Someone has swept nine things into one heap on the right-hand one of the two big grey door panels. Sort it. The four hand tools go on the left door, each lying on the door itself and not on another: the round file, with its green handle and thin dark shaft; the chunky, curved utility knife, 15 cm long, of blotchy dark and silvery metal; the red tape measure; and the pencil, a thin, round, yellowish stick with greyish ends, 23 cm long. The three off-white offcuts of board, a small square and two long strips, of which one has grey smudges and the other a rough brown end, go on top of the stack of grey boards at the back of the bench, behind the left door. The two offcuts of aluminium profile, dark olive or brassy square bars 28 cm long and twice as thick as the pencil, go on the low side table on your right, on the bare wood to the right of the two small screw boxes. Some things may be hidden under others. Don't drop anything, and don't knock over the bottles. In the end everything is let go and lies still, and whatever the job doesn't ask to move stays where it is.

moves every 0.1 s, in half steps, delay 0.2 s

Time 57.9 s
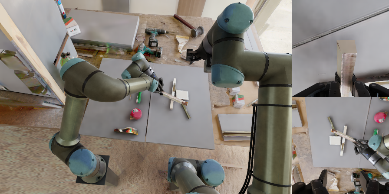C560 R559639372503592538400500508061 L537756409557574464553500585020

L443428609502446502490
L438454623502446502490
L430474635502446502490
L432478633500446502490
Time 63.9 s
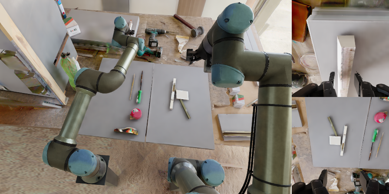C560 R559639372503592539400500508061 L470746548507579561401499513038

hold
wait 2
L499472488
L501448472
L509416440500500500505
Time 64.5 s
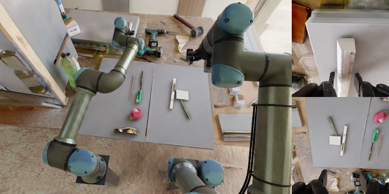C560 R559639372503592539400500508061 L470746547507579561401499513038

L518404417500500500505
L535410390500502500505
L544426378
L560456365
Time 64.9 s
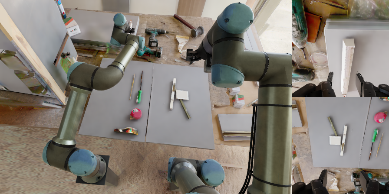C560 R559639372503592539400500508061 L472732536507579561401499513043

L564470363
L572496363502502500500
L572506363
L576518364
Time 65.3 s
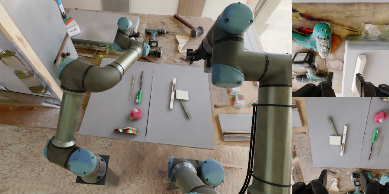C560 R559639372503592539400500508061 L482724512508579561401499514043

L576518364
L576520366500502500500
L576520364
L576522364
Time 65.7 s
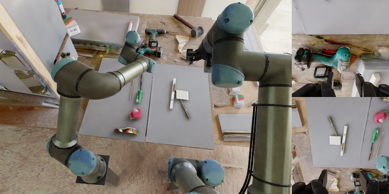C560 R559639372503592539400500508061 L496727486508579561401499515043

L576522364502502498500
L574522366
L574522366
L576522364
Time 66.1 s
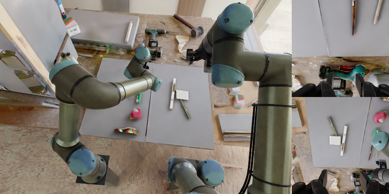C560 R559639372503592539400500508061 L510731461510578562401500516043

L576522364500502500500
L576522364
L574522366
L574524364502502500500
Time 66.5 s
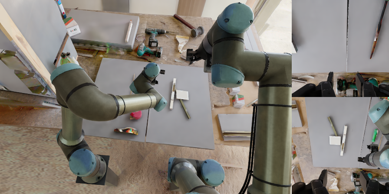C560 R559639372503592539400500508061 L524734437511578562401500517043

L574526366
L576534368
L576542370
L571562389
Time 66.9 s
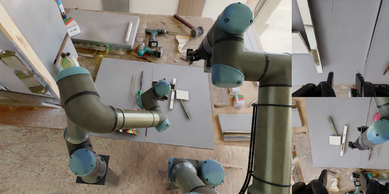C560 R559639372503592539400500508061 L538739412512577563402500518043

L564578409500502502500
L542580452
L523570483
L504540504
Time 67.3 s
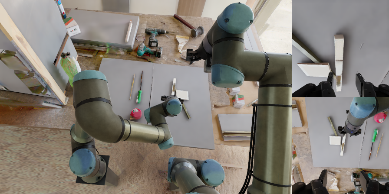C560 R559639372503592539400500508061 L551749393512577563402500519043

L500518502
hold
hold
hold
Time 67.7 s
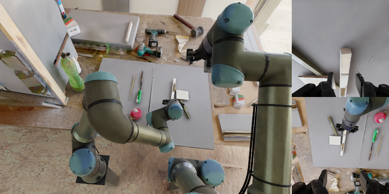C560 R559639372503592539400500508061 L553756392512577563402500519043

L500506504
L500512508
L501518512
L501518512
L503518512
L503518512
L502514508
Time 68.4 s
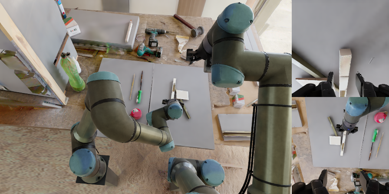C560 R559639372503592539400500508061 L553759394512577563402500519043

L500514508
L502514510
L502516510
L502512508
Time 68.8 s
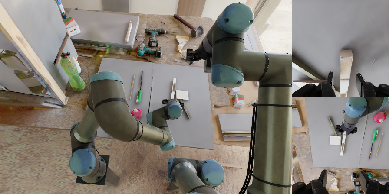C560 R559639372503592539400500508061 L554761395512577563402500519043

L500506504498500500460
L500504502498500500460
L500502500500500500460
L500500500500500500476
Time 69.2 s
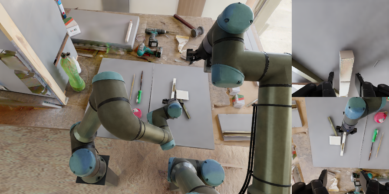C560 R559639372503592539400500508061 L554763397512577562402500519033

L500500500500500500481
L498502500500500500481
L500500500500500500481
hold
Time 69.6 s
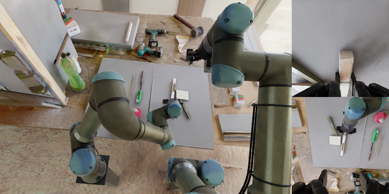C560 R559639372503592539400500508061 L554763397512578562402500519019

hold
hold
hold
L502484500
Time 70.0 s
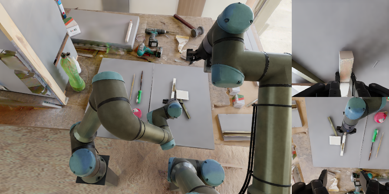C560 R559639372503592539400500508061 L554763397511578562402499519019

L500470500
L498438504
L494420508
L474404539
L453404564
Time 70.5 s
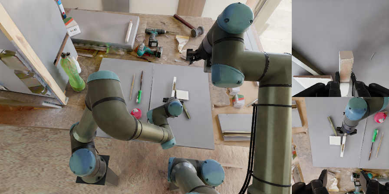C560 R559639372503592539400500508061 L554756397511578562402499519019

L430430597500498500490
L421456610
L414478620
L413480618500498500490
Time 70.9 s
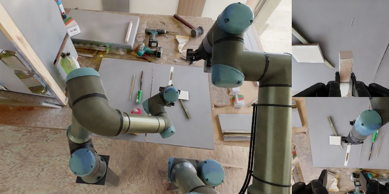C560 R559639372503592539400500508061 L545741410511578562402500518019

L413482618
L413482618
L412482620500498500490
L414482620
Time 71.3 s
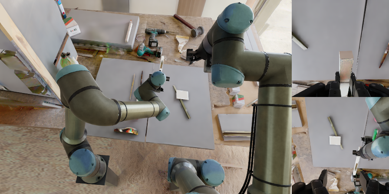C560 R559639372503592538400500508061 L529737432511578562402500517019

L414482620
L413482618498498500490
L411482618
L411482618
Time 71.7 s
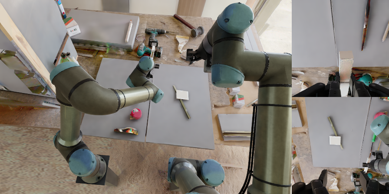C560 R559639372503592538400500508061 L513734454510578562401500516019

L411484618
L413484618500498502490
L413484618
L413484618
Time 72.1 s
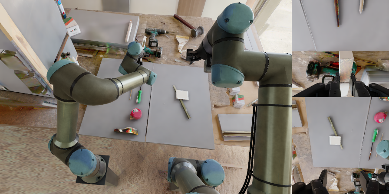C560 R559639372503592538400500508061 L497730476510578562401500516019

L411484618498498500490
L411484618
L412486620
L414492620
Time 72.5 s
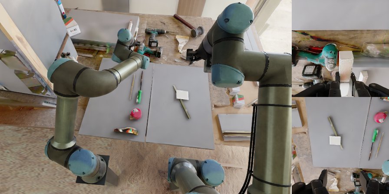C560 R559639372503592538400500508061 L481726498509578562401500514019

L418506620498498500490
L420518622
L429546617
L437566615
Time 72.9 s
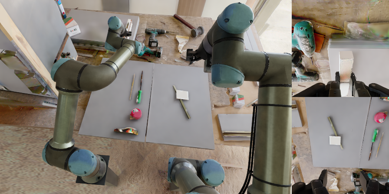C560 R559639372503592538400500508061 L465725520508579561401500513019

L460584590500498500490
L473584569
L490570541
L493552528
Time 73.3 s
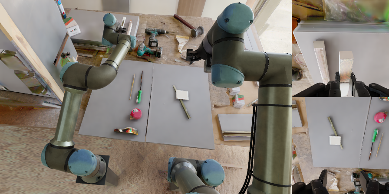C560 R559639372503592538400500508061 L455736540508579561401500513019

L499532512
L498524508
L498514504498500500518
L500508502498500500518
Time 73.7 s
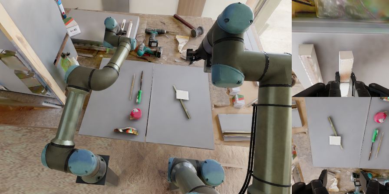C560 R559639372503592538400500508061 L454745545508579561401500512019

L498504500498500500518
L498504498500500502509
L498502500
hold
